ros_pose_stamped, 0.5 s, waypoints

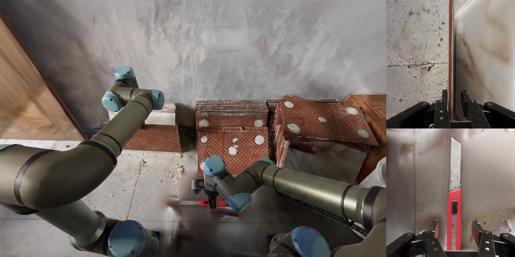R 200 6 64, 0 0 -100, 100 2 0, 56. L 520 370 235, 1 0 -100, 100 -5 1, 24. Camera -128 58 930, 67 4 -74, 4 -100 -3
right_pose: {position: {x: 0.2001, y: 0.0055, z: 0.0635}, orientation: {x: -0.700, y: -0.714, z: 0.001, w: 0.000}}
right_gripper: {position: 0.0557}
left_pose: {position: {x: 0.5199, y: 0.3705, z: 0.2350}, orientation: {x: 0.723, y: 0.690, z: 0.003, w: 0.001}}
left_gripper: {position: 0.0238}

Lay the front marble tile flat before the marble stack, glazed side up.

right_pose: {position: {x: 0.2000, y: 0.0053, z: 0.0636}, orientation: {x: -0.700, y: -0.714, z: 0.001, w: 0.001}}
right_gripper: {position: 0.0562}
left_pose: {position: {x: 0.5186, y: 0.3778, z: 0.2350}, orientation: {x: 0.723, y: 0.690, z: 0.004, w: 0.002}}
left_gripper: {position: 0.0003}
